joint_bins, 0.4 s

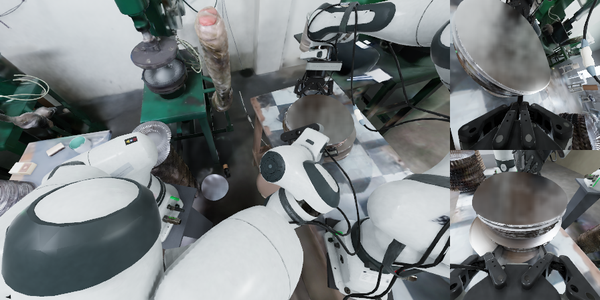R joints -18 58 47 -76 -23 78 -154, 512 -195 84, -68 -3 -73, -7 100 2, 90. L joints 41 -52 -119 -121 -144 174 26, 257 -230 114, 53 -55 -64, 1 -76 66, 1. Camera -99 -9 708, 46 19 -87, 21 -97 -10

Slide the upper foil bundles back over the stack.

131 131 127 134 127 125 127 255 132 127 128 129 130 125 128 1
